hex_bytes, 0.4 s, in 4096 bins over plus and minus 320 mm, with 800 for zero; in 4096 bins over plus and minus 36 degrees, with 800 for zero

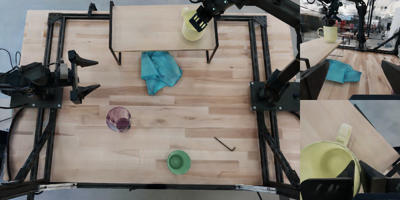R 182 797 508, -30 92 24, 65 2 76, 6. L -191 814 288, 99 0 14, 14 -6 -99, 80. Camera 1019, 0 97 23, 100 0 0

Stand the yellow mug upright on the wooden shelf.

7EB80182D800800800FFF800800800800800800000
